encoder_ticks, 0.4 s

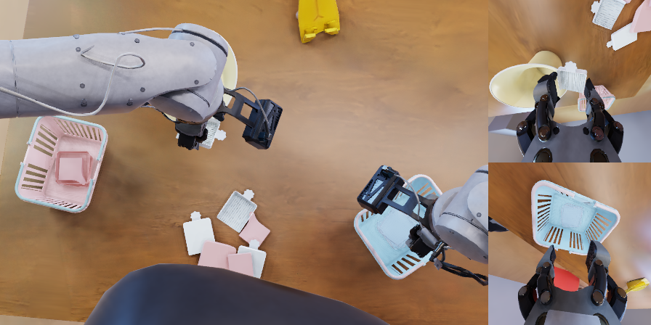R joints 6 -34 -25 -109 -18 -12 66, 344 -244 126, 0 0 -100, 94 -34 0, 61. L joints -3 -56 17 -95 17 -29 -66, 387 148 155, -3 1 -100, -100 2 3, 48. Camera 195 12 1055, 17 6 -98, 30 -95 0
2114,1660,1764,811,1843,1917,2796,61,2017,1416,2240,970,2241,1722,1291,48

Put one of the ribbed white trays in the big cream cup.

2114,1660,1764,811,1843,1917,2796,61,2022,1398,2232,1113,2245,1666,1325,31
